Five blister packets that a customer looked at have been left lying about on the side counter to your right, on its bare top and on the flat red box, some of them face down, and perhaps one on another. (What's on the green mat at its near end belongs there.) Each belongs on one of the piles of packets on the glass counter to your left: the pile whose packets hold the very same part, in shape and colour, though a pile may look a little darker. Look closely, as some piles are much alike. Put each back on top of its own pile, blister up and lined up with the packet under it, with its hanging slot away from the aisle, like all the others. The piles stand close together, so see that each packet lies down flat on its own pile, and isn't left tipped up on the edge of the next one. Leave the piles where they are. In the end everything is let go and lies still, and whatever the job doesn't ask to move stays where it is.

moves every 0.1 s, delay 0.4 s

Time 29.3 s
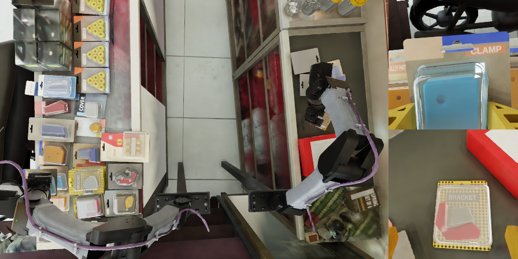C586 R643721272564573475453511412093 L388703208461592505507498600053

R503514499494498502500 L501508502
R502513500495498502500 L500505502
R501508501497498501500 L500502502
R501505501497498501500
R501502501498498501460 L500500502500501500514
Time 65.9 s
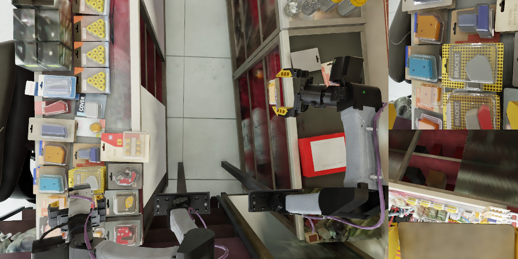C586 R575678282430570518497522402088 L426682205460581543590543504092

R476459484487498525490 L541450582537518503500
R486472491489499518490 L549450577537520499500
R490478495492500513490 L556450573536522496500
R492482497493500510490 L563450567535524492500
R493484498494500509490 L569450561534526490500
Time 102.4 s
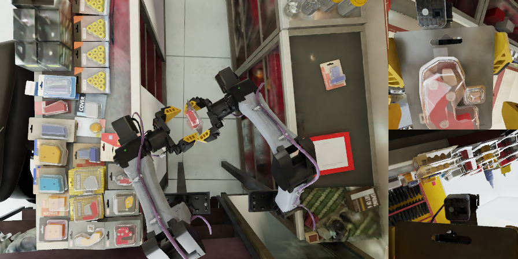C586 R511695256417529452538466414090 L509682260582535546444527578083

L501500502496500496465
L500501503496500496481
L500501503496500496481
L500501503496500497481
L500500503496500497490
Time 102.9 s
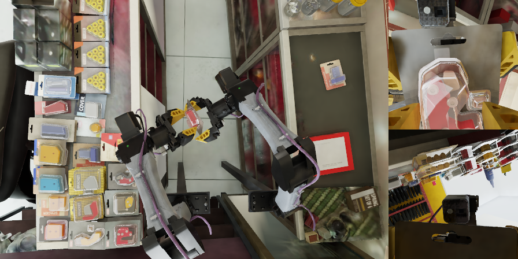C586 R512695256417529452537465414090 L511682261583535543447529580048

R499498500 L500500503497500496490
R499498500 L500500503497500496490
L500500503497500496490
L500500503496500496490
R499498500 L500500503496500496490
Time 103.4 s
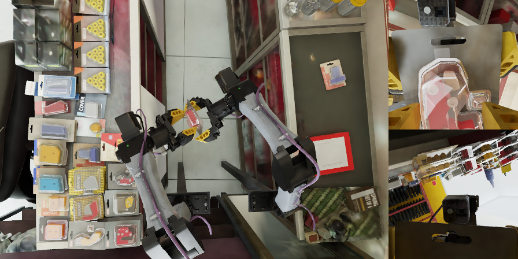C586 R511695256417529453537466414090 L511682261583535543447529580048

L500500502497500497490
L500500502498500497490
L500500502498499497490
R499498500501499502514 L500500502498499497490
L500500502498500497490
L500500502498500497490
L500500502498500497490
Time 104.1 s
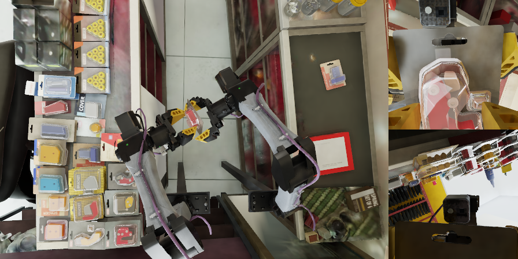C586 R511695256417529453537465414090 L511682262584535542447530579048

L500500502498499497490
L500500502498499497490
R502500501499501499500 L498499501
R504501502498502498500 L496499500499498498490
R514503508499504497500 L489496494501495503490
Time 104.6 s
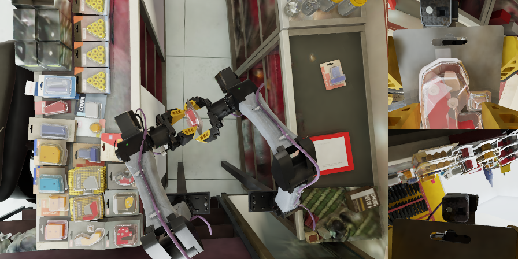C586 R511695256416528453538468413092 L511682262584535542448531579048

R523506513499507495500 L484493488503494507490
R539514522506509490500 L476488476507494520490
R556523532512512485500 L471485467511495533490
R569537543523511476500 L470485458512501545490
R576549548531509468500 L471487453510506552490
R580553551536506463500 L461494452505510558490
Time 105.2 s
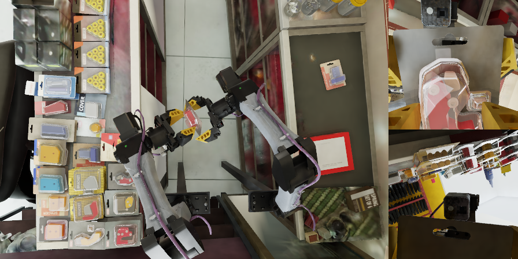C586 R513694257415528454537470412093 L509681261582536545444528578047

R585554554538504460500 L453498452501511561490
R591551556537503459500 L444505449494513562490
R596549557536504458500 L437509447488514563490
R601544556533504457500 L433514441480516562490
R604539555531504456500 L430517437474516562490
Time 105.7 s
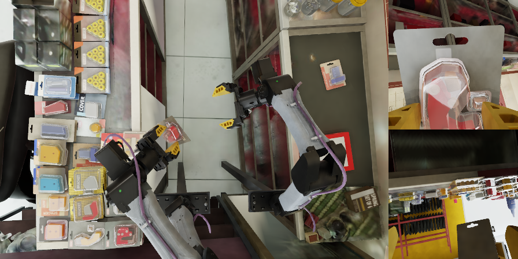C586 R537700272420555477520488403093 L494675249550566557442477578047

R607532554529503454500 L436522434468516555490
R610527552527503453500 L441529433463515548490
R614522548524503452500 L453530445466512534490
R618517545522504451500 L462527456470510525490
R621513541518505449500 L472516473480507517490
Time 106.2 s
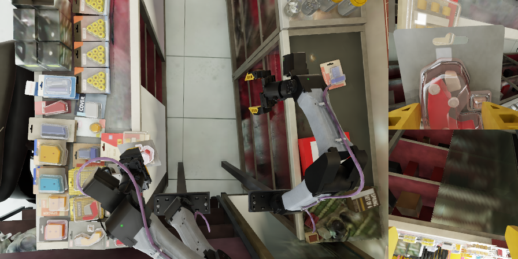C586 R565710286446584503517514402093 L473678234503589546475456586047

R623511538516506447500 L480510484487504511490
R625509533512507445500 L484504490492501508490
R627509530509508444500 L488503493495500506490
R624513525504510444500 L490502494496500505490
R620515521501512445500 L492502494497500505490
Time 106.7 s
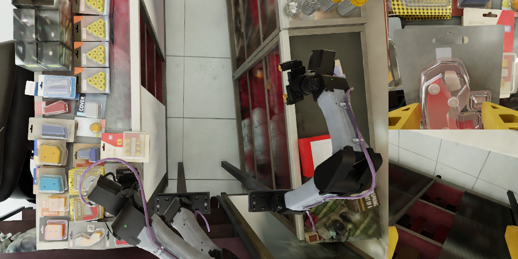C586 R602715299492596527528528408093 L459690215473595515503485599047

R602513518500513453500 L492502495497499504490
R587508516501513460500 L492502495498499504490
R566503513503512470500 L492502495498499504490
R550502510504511478500 L492502495498499504490
R538501506504510483500 L493502495498499504490
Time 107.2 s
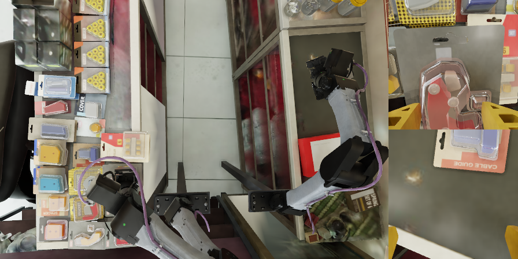C586 R638719305540587529538513409093 L458690215471595512505489599047

R532501504504510485500 L493502495498499504490
R530503503504510486500 L493502495498499504490
R530503502504510487500 L493502495498499504490
R529504502504510488500 L493502495498499504490
R528504502504510488500 L494501496498499504490
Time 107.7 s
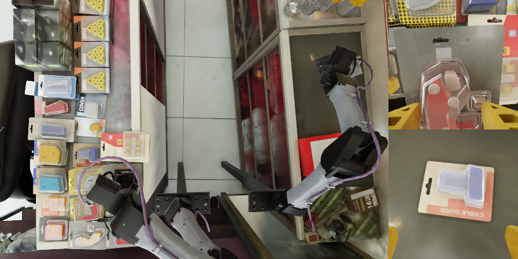C586 R650720307556578527538504408093 L458690215471595512505489599047

R528504502504510488500 L495500498499500503490
R528504502504510488500 L497498499
R528504502504510488500 L498499499
R528504502504510488500
R526503501504509489500
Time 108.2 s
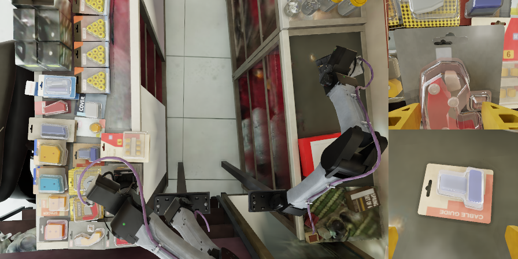C586 R650720308557578527538504408093 L457691214469595511504490599047

R521498501504508490500
R515492502505506491500
R511490503504505492500
R510491503504504493500
R509492501503504494500
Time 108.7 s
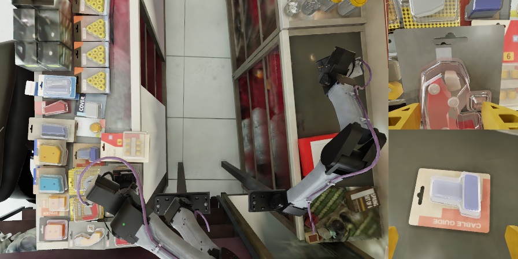C586 R654723307561576524535502406093 L456691214468594511505490599047

R508492501503504494500
R508492501503504494500
R508493501503504494500
R508493501503504494500
R508493501503504494500
R508493501503504494500
R508493500503504494500
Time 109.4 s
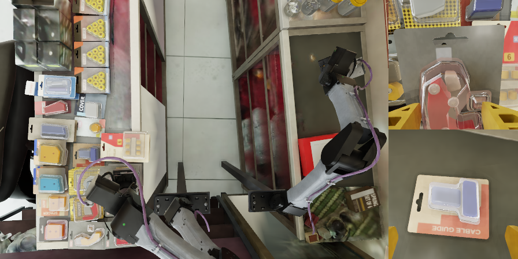C586 R655723308562574524534502406093 L456691214468594510505490599047

R507494500502504495500
R505496499501503497500
R503498499501502498500
R502498499
R502498499
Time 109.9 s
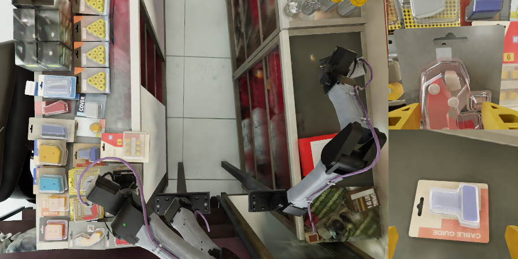C586 R656722308564572525533503406093 L456691213468594511505490599047

R503501500500501499500 L500502500499500499490
R504504501500501500500 L499505500498500497490
R512509504500502500500 L499513500496499494490
R519513507500504500500 L498521500494499490490
R524517507500505500500 L499525500493499488490
R524519505500505500500 L500524500493499488490
R516520501499503500500 L500519500495499490490
R510520501498502501500 L501516500495499492490
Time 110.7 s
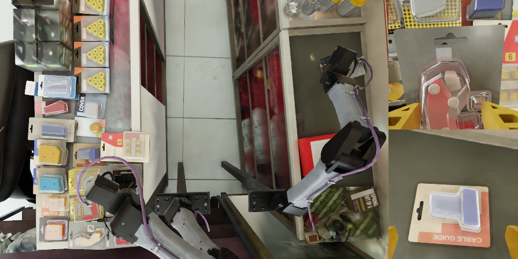C586 R658723309566571524532503405093 L456693213470595509504492600047

R505516502 L501511500497500494490
R504513503 L501508500498500495490
R503508501499501500500 L501505500498500496490
R503506501 L502505500498500496490
R502503501500501500460 L502504500498500497524
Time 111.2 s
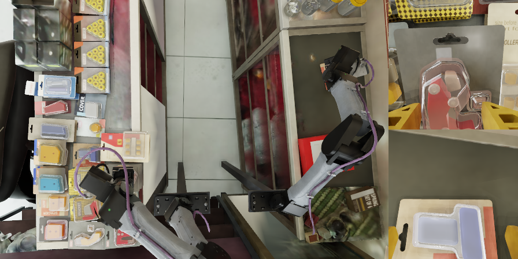C586 R665731310566572520527502404093 L455700213481598501503499600047

R502502499500501500460 L502503500499500497524
R502502499500501500469 L502503500499500497519
R502502499500501500480 L502503500499500497500
R502502499500501500480 L502503500499500497500
R502502499500501500480 L502503500499500497500
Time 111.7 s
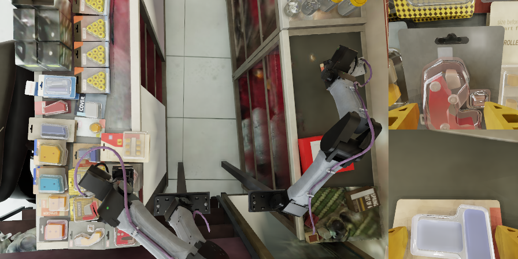C586 R666733311566572520527501404074 L455701213482598500503500600051

R502489501502501499490 L502501500
R503475504505501499490 L502499500500500499500
R503470503505501498490 L501488501503500504500
R502465502506501498490 L500478501506500508500
R501460501506500498490 L495462501508500514500
R501455500507500498490 L491453500508501517500
R500457498506500498490 L476445499504502515522
R500463498505500498490 L463440497499503513522
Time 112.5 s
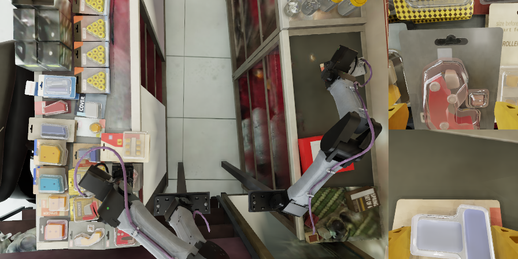C586 R666733311566572520527501404064 L455700213480598502503499600070

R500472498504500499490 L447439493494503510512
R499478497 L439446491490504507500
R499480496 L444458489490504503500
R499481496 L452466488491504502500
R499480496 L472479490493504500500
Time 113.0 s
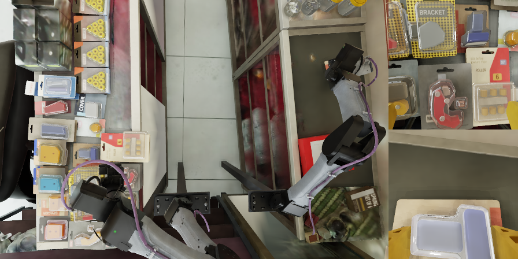C586 R666727312567570522527505404064 L447683214460591512504489599091

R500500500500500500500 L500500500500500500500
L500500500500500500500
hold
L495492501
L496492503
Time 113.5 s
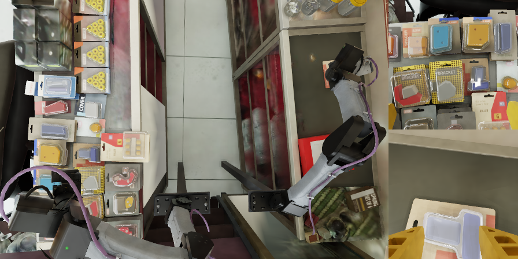C586 R666726312567570522527505404044 L423664212449586506506497600092

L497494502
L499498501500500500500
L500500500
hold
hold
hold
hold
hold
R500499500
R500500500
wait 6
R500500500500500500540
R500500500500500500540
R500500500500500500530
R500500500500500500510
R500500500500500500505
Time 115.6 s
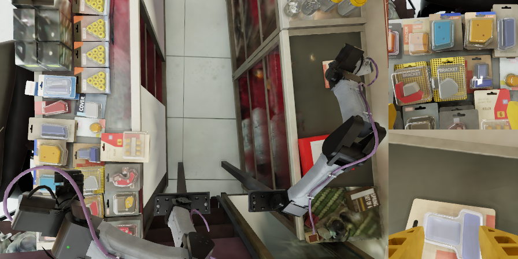C586 R666726312568570522527505404044 L424666211451587505506498600092

hold
hold
hold
R500501500499503500500
R500502501499506500500
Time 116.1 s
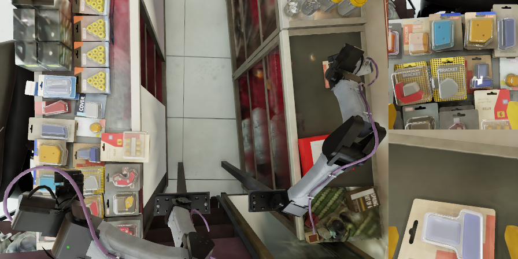C586 R666726312568570523527505404092 L424666211451587505506498600092

R500506500497513499500
R498515495494519498500
R497526488491518499500
R492533482488513500500
R491532480488508501500
R494527483489505500500
R496519487491503500500
R496513490493502500500
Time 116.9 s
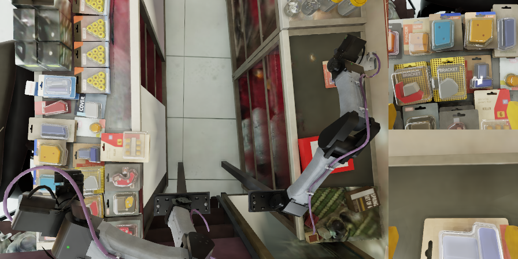C586 R669726316572568515512509401092 L424666211451587505506498600092

R495510490493501500500
R495509491494501500500
R495509491494501499500
R495509491494501499500
R495509491493501500500
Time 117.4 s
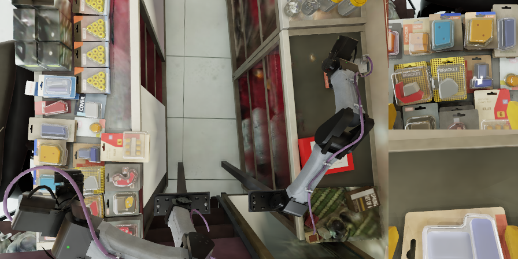C586 R669732314572569509507505400092 L424666211451587505506498600092

R495510490493500500500
R495510490493500500500
R495510490493500500500
R494511489493500500500
R494511489493500500500
R494511489493500500500
